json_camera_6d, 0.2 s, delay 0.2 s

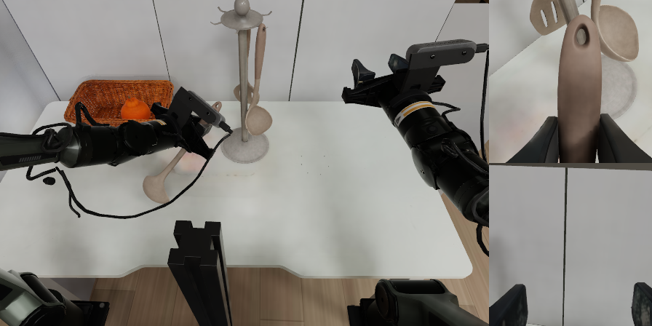R 233 -176 557, -15 -77 62, 99 -14 7, 62. L -95 -85 699, 44 -23 87, 74 64 -21, 22. Camera 711, 0 -63 -78
{"right": {"position": [0.233, -0.176, 0.557], "rotation": [-0.035, -0.626, -0.779, 0.989, -0.136, 0.065], "gripper": 0.062}, "left": {"position": [-0.095, -0.085, 0.699], "rotation": [0.502, -0.735, -0.455, 0.743, 0.636, -0.208], "gripper": 0.022}}

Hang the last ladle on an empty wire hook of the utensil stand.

{"right": {"position": [0.233, -0.176, 0.557], "rotation": [-0.033, -0.625, -0.780, 0.988, -0.136, 0.067], "gripper": 0.062}, "left": {"position": [-0.062, -0.133, 0.627], "rotation": [0.226, -0.725, -0.651, 0.909, 0.398, -0.128], "gripper": 0.000}}
